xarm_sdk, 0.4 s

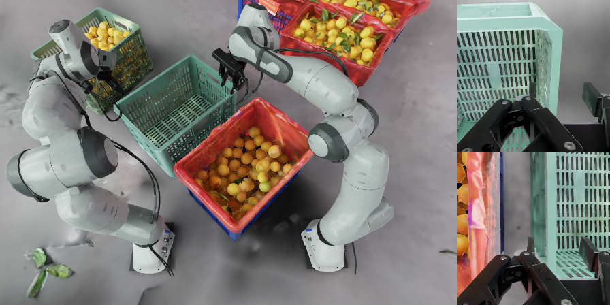R 562 43 367, -17 29 -94, 72 69 9, 54. L 560 518 363, 16 -10 -98, 73 68 5, 55. Camera -171 46 1163, 46 -1 -89, -1 -100 0
right.set_servo_cartesian([561.6, 43.0, 366.8, 174.8, -18.8, 135.4])
right.set_gripper_position(523)
left.set_servo_cartesian([560.3, 518.1, 363.2, 177.1, 10.3, 132.8])
left.set_gripper_position(534)

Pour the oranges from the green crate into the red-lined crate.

right.set_servo_cartesian([549.8, 33.0, 375.2, 171.5, -18.5, 136.5])
right.set_gripper_position(524)
left.set_servo_cartesian([549.8, 515.6, 372.9, 173.8, 11.7, 132.1])
left.set_gripper_position(529)
